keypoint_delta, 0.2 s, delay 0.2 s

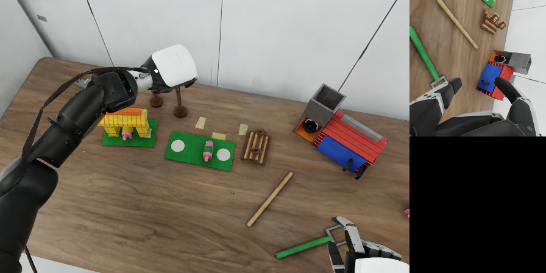R 248 592 107, -3 65 76, 0 -76 65, 46, tips -10 122 180, -8 189 174, -12 129 110, -34 125 105, -51 127 109. L -69 624 487, -8 97 23, 96 1 29, 31, tips 53 130 170, 49 183 164, 41 132 105, 62 129 97, 78 128 96. Camera 764, 0 88 48, 100 0 0

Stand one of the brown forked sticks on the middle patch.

R500500500500503497500497503i500499500 L497516504507500503494500499i500499500m500500500r500500500l500500500
